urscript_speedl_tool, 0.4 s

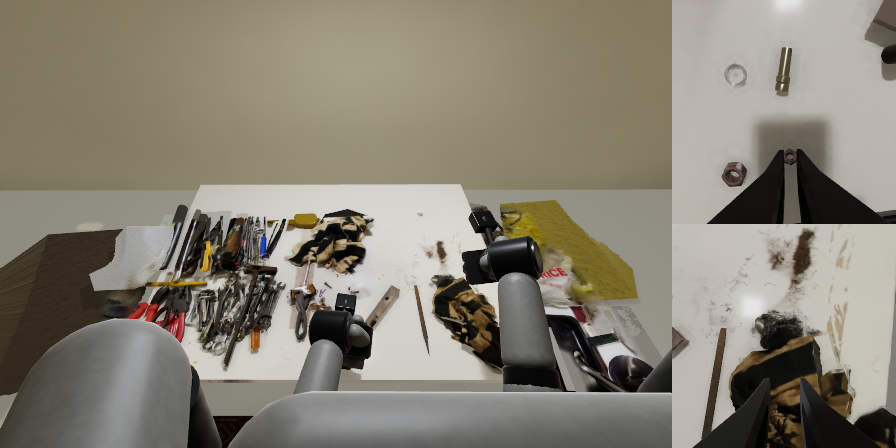R 296 597 444, -7 84 53, 99 0 13, 19. L 7 725 306, 3 97 25, 99 1 -16, 8. Base. Camera 738, 0 71 70, 100 0 0

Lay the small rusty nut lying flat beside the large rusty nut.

speedl(in_tool([0.000, 0.000, 0.000, 0.00, 0.00, 0.00]), a=5) # right
rq_move(200) # right
speedl(in_tool([0.000, 0.002, -0.001, 0.00, 0.00, 0.00]), a=5) # left
rq_move(195) # left
set_base([0.000, 0.000, 0.000])
